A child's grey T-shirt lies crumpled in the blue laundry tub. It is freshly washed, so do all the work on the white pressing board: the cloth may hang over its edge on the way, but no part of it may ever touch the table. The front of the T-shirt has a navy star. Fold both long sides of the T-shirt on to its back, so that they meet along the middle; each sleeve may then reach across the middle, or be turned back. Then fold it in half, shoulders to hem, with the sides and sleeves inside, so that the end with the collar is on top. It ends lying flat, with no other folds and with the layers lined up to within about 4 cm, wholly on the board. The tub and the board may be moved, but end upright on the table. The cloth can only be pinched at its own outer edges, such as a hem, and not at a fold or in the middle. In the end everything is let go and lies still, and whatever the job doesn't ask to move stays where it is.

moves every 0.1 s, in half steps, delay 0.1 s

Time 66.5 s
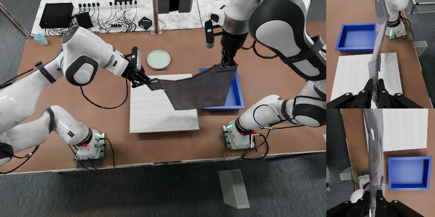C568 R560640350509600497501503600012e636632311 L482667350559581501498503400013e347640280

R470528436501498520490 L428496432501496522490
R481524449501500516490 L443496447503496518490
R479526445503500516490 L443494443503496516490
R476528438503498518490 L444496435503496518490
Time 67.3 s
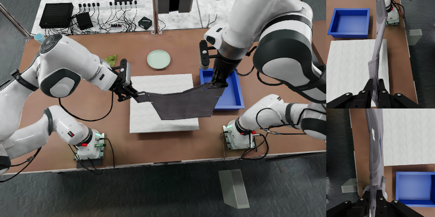C568 R550646334497600498498502600012e643635302 L470663332549587501500501400013e341647272

R472534428501498522490 L445500421503496520490
R483526445501500518490 L454502435503498516490
R483532443501500518490 L452504433503498518490
R477536441501498520490 L446508431503498520490
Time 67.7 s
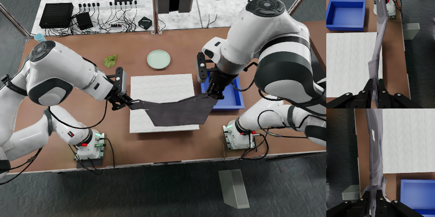C568 R545650324491600498497502600012e646638297 L464662322543590501502500400013e339650269

R470542432501498524490 L443510420501496522490
R471556440501498522490 L444522431503498520490
R479562455501500520490 L449532447503498518490
R486560471501500518490 L454540465503498514490
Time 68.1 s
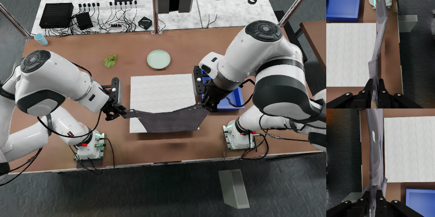C568 R539656315483599498494501600012e650641292 L458663312535593500503498400013e337652268

R495542486501502514490 L465536480503498512490
R498534494499500514490 L469540490503498510490
R500528496499500514490 L472542494503498510490
R500526498499498512490 L472544494504500508490
